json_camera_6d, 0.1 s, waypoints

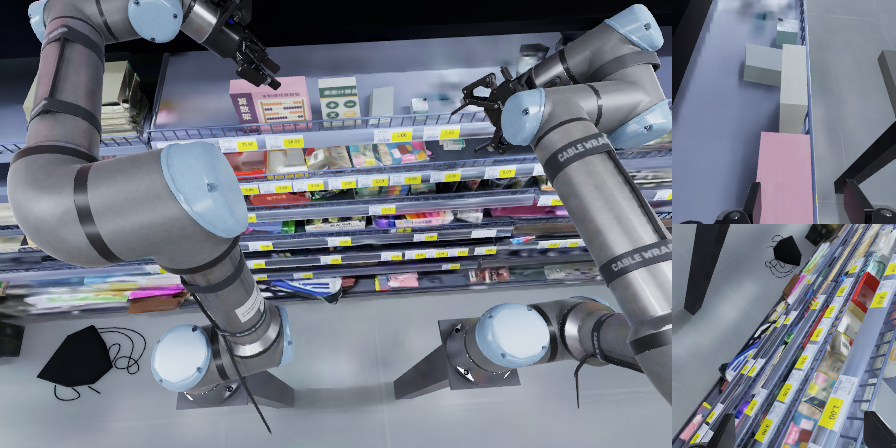R 266 -190 787, -56 29 78, -54 -84 -8, 87. L -138 -335 865, 68 35 65, 10 83 -55, 59. Camera 764, -1 -46 -89
{"right": {"position": [0.266, -0.190, 0.787], "rotation": [-0.625, 0.465, -0.627, -0.543, -0.836, -0.079], "gripper": 0.087}, "left": {"position": [-0.138, -0.335, 0.865], "rotation": [0.728, -0.436, -0.528, 0.099, 0.830, -0.548], "gripper": 0.059}}

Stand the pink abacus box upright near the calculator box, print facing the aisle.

{"right": {"position": [0.266, -0.190, 0.788], "rotation": [-0.618, 0.472, -0.628, -0.550, -0.831, -0.083], "gripper": 0.087}, "left": {"position": [-0.138, -0.292, 0.808], "rotation": [0.711, -0.548, -0.441, 0.277, 0.795, -0.540], "gripper": 0.088}}
